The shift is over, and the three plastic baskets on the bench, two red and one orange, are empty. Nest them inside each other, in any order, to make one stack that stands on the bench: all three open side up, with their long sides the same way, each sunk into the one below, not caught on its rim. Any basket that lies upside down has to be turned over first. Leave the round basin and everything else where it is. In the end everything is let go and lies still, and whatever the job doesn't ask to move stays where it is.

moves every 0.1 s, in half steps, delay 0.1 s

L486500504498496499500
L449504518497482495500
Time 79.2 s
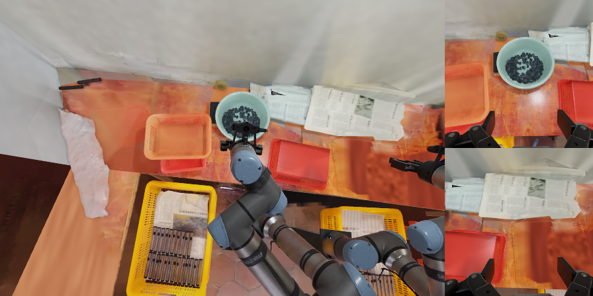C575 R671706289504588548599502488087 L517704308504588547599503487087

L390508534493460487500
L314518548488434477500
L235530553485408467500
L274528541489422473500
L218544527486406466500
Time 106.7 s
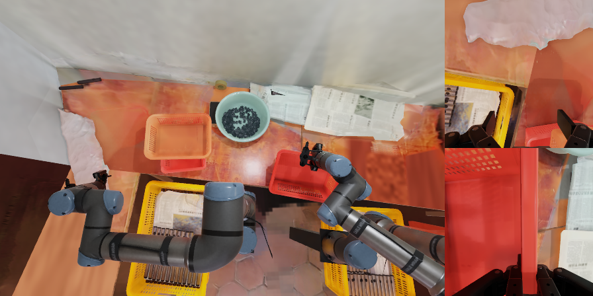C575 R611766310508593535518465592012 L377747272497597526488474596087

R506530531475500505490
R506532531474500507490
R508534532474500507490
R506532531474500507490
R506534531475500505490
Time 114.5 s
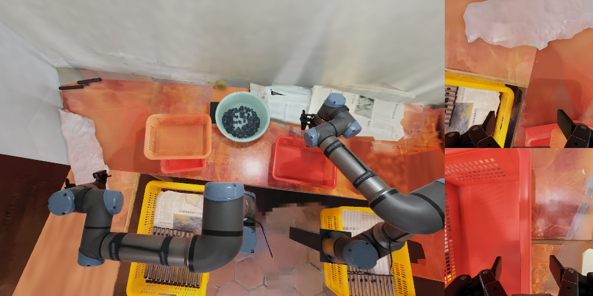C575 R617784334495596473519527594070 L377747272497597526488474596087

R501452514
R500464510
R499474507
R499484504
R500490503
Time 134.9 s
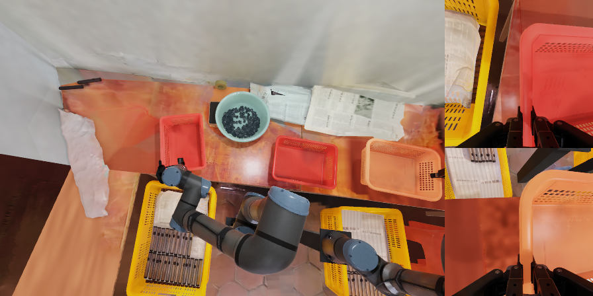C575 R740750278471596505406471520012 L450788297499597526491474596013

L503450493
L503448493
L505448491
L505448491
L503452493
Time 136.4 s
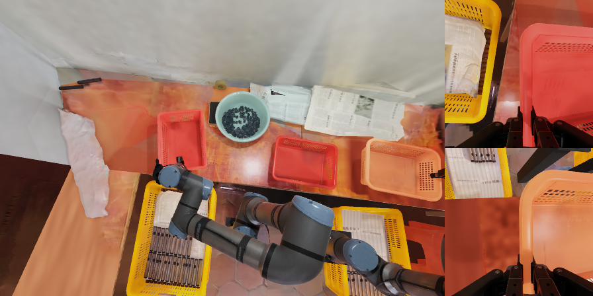C575 R740750278471596505406471520012 L452767294499597526491474596013

L505450491
L506448492
L506448492
L506448492
L506448492
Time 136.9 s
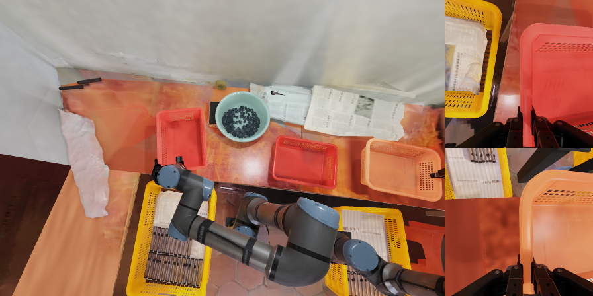C575 R740750278471596505406471520012 L453760293499597526491474596013

L506452492
L504464495
L503474497
L501484498
L500490500
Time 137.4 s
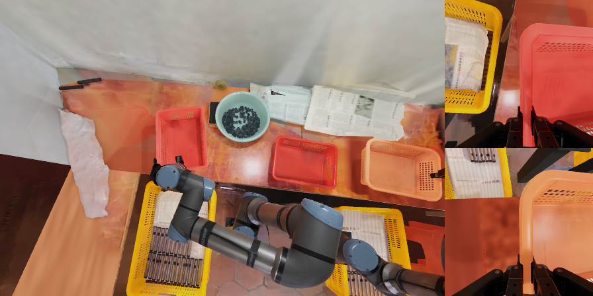C575 R740750278471596505406471520012 L454755292499597526491474596013

L500494500
L500494500
L500496500
hold
hold
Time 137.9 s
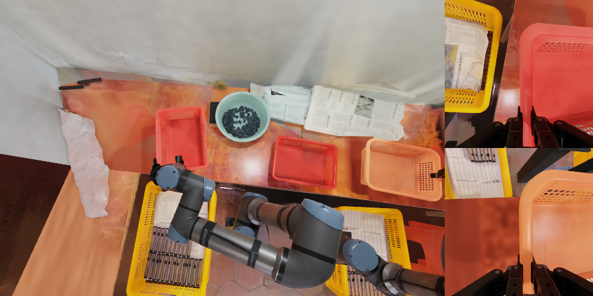C575 R740750278471596505406471520012 L454754292499597526491474596013

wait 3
L505502507500504500490
L522502520500514500490
L549502545499528502490
L583502572499548502490
L623504597499566502490
L663504614498584499490
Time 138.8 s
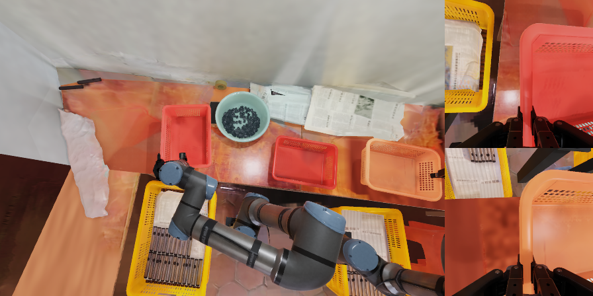C575 R740750278471596505406471520012 L459754296501597526501474597013

L701506624498600499490
L739506624498614499490
L695504593500590500490
L718506584500598500490
L740506569500604500490
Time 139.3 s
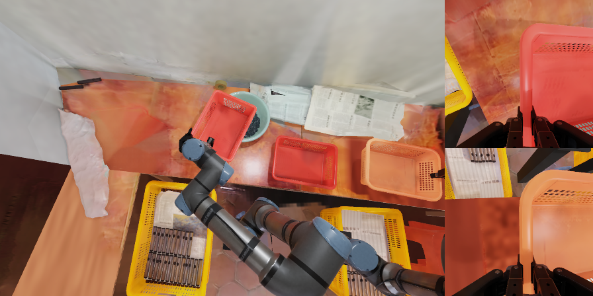C575 R740750278471596505406471520012 L487754314513597522547474585013

L696506550500584500490
L726506539498594499490
L747506522500602497490
L774508505500612497490
L720506498500590497490
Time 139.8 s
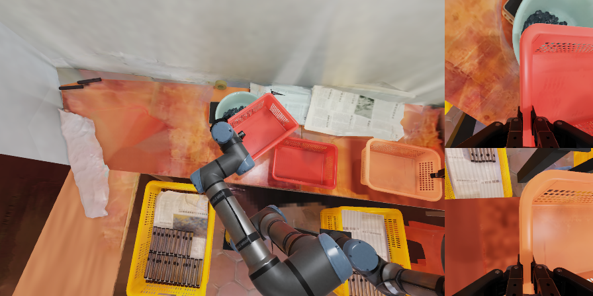C575 R740750278471596505406471520012 L524755322523597512584474547013

L724506481500590497490
L715506466500588497490
L715506453500588497490
L702508445500584497490
L673506445500572497490
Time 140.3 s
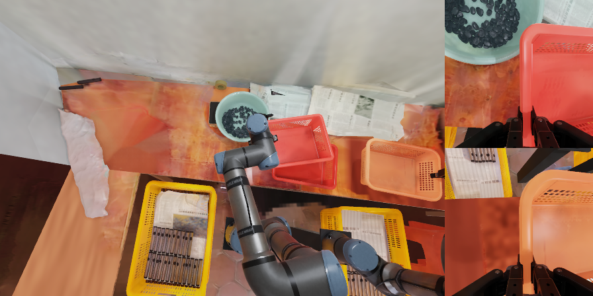C575 R740750278471596505406471520012 L555755319527596502596473508013

L629506452501554498490
L583504467501536498490
L549504481500520500490
L526502490500510500490
L512502494
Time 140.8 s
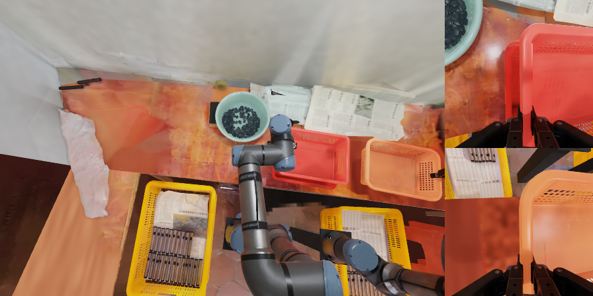C575 R740750278471596505406471520012 L573756313527596495594472482013

L505502497
L504502498
hold
hold
hold
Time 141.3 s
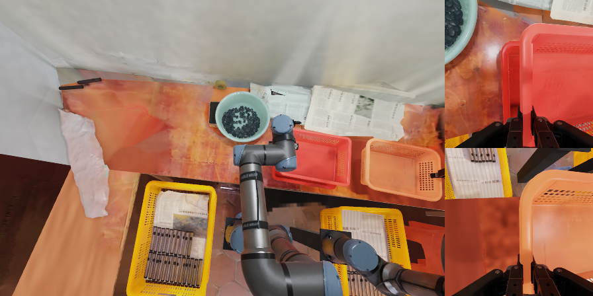C575 R740750278471596505406471520012 L574756312527596494594472481013

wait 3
L497512500
L496524502
L496536502
L496544502
L497548500498500499490
L497550500
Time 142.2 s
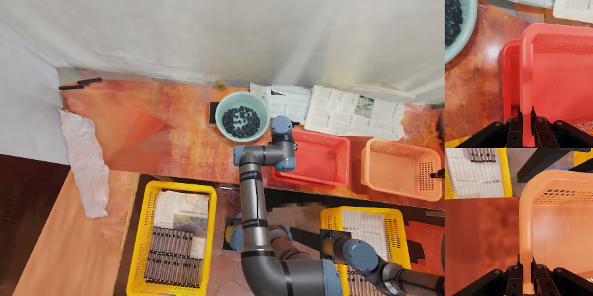C575 R740750278471596505406471520012 L574760313527596494594472481013

L497544500
L498544499
L498544499
L498546499
L498548499
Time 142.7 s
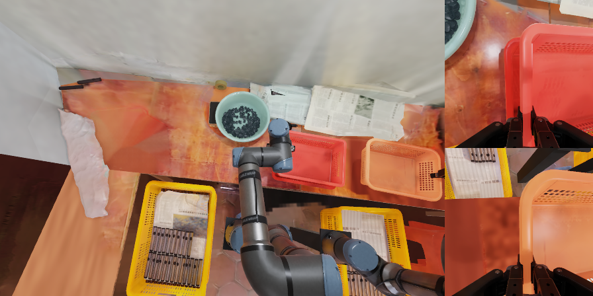C575 R740750278471596505406471520012 L574767313527596494594472481013

L498540499
L500540500
L500542500
L500544500
L501544498
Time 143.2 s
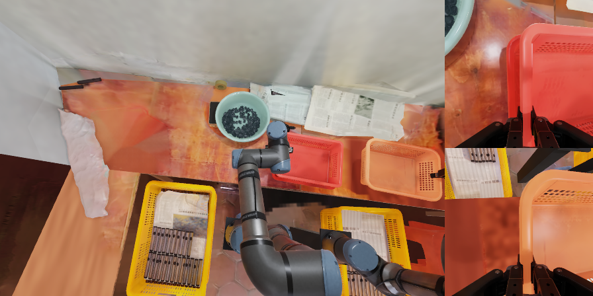C575 R740750278471596505406471520012 L573773313527596494594472481013

L501540498
L501534498
L501530498
L501524498
L501520498
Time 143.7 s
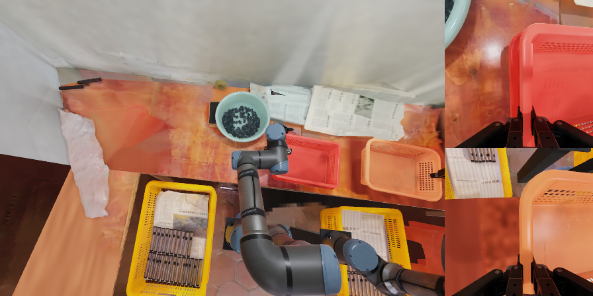C575 R740750278471596505406471520012 L573779313528596494594472481013

L501514498500500500529
L501510498500500500530
L501506498498500499530
L501504498498500499530
L500502500498500499525
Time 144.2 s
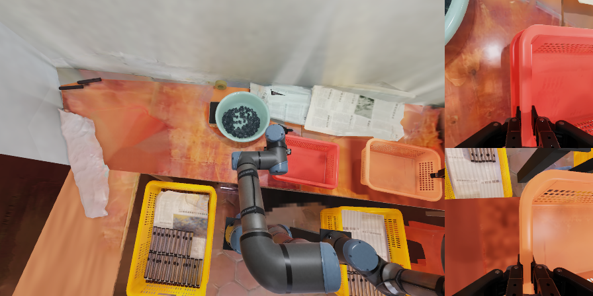C575 R740750278471596505406471520012 L574780313528596494594472481031

L498502499500500500511
hold
hold
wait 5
L499486502500500500540
L496476502500500500540
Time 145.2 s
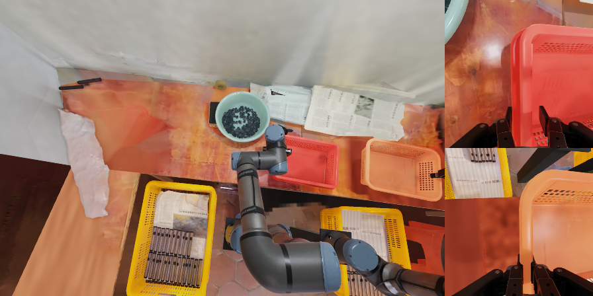C575 R740750278471596505406471520012 L573781313528596494594472481042

L493466502498500499540
L489458504500500500540
L487454503500500500537
L489458504500500500523
L490468502500500500509
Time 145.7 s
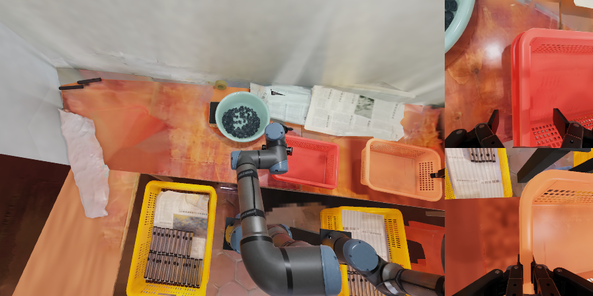C575 R740750278471596505406471520012 L572776313528596494594472481080

L495478503500500500506
L497488500
L499494502
hold
hold
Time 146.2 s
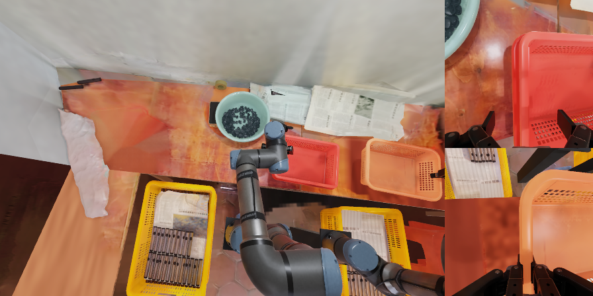C575 R740750278471596505406471520012 L571773313528596494594472481088

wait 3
L487492503
L453470513
L401436523
L348400526
L304368519
L281348500
L327376494
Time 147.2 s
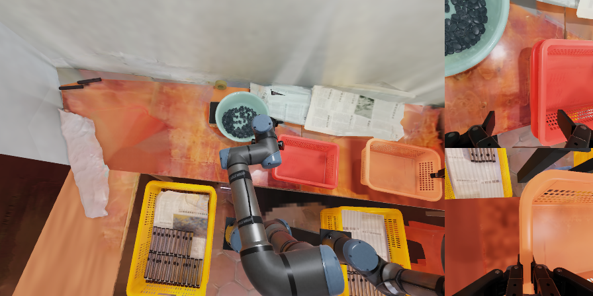C575 R740750278471596505406471520012 L555762316528596494594472481088

L337378476
L360390466
L387408465
L420434471
L451460481
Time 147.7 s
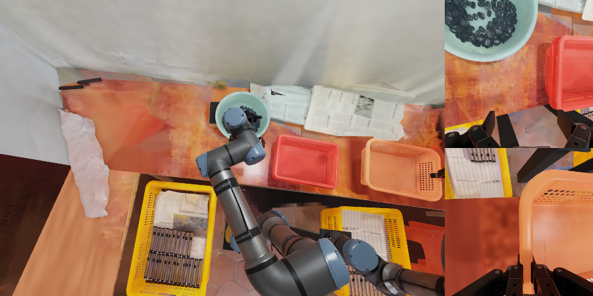C575 R740750278471596505406471520012 L529743313528596494594472481088

L475478490
L487490494
L494496498
hold
hold
